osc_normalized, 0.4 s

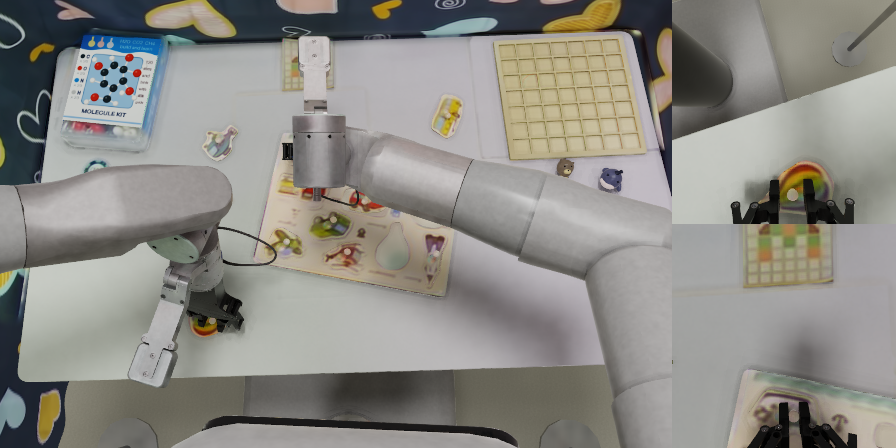R 488 64 24, 41 9 -91, 4 -100 -8, 9. L 225 202 20, -33 8 -94, 25 97 0, 21. Camera 135 13 839, 28 1 -96, 1 -100 -1

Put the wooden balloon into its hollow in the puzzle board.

[-0.007, -0.008, -0.018, 0.000, 0.000, 0.000, 0.82, -0.001, 0.001, -0.003, 0.003, -0.003, -0.001, 0.66]
